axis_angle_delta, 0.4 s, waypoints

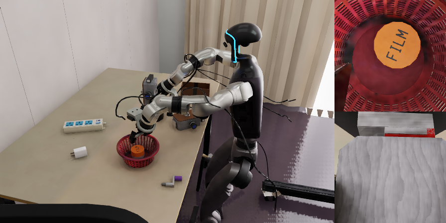R 423 16 108, 68 14 -72, -20 98 0, 81. L 338 331 106, 42 -19 -88, -40 -91 1, 73. Camera -97 1120 756, 32 -80 -51, -93 -37 0

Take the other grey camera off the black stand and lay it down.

right position: 0.0 -0.3 -0.3; rotation: -0.62 0.78 0.13 0.5; gripper: 8.1
left position: 0.0 0.0 0.0; gripper: 7.4
